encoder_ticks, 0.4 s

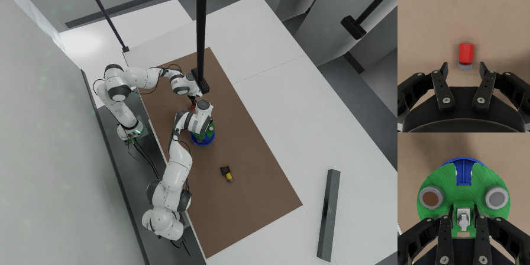R joints 42 19 1 -82 -2 102 -41, 482 46 248, 0 -1 -100, 100 -7 0, 33. L joints 12 2 -25 -127 1 130 -9, 525 330 92, -2 0 -100, -2 -100 0, 60. Camera 273 -331 1453, 13 28 -95, 91 -42 0
2525,2262,2064,1115,2027,3204,1577,33,2189,2069,1760,605,2059,3522,1947,60

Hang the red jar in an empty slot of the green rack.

2525,2262,2064,1115,2027,3204,1577,0,2187,2096,1761,602,2064,3552,1924,60
